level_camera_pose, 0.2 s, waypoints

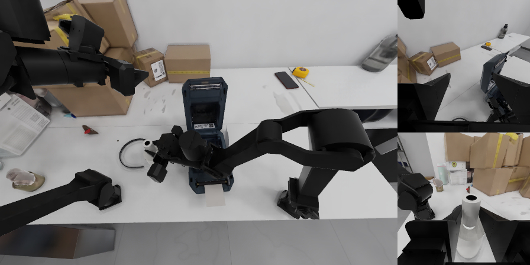R -171 411 232, -93 16 32, 32 0 95, 27. L -174 193 344, 53 43 73, 81 -2 -58, 86. Camera 532, -1 81 58, 100 1 0
R457603308407516532532500595027 L456548336553543573581498442086

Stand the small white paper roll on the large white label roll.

R457604308406516531532500595021 L456548336553543573581497442086
